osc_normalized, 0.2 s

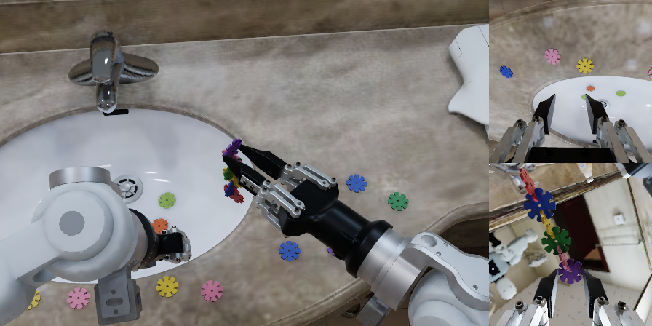R 510 -63 280, 70 71 -1, -65 65 38, 31. L 471 38 94, 27 -18 -94, -3 98 -20, 44. Camera 82 -33 963, 52 -4 -85, -8 -100 0

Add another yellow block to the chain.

[0.001, -0.008, -0.012, 0.000, 0.000, 0.000, 0.65, -0.001, -0.003, -0.086, 0.062, 0.106, 0.025, 0.14]
